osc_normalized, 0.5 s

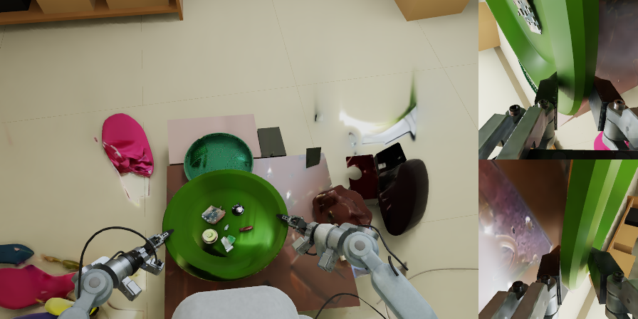R 413 -162 127, 56 62 -55, 21 53 82, 23. L 394 209 123, 61 -57 -55, -26 51 -82, 24. Camera 53 -8 1250, 47 -3 -88, -9 -100 -2

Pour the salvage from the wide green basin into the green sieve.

[0.003, 0.000, 0.007, 0.000, 0.000, 0.000, 1.00, 0.004, -0.001, 0.004, 0.000, 0.000, 0.000, 1.00]
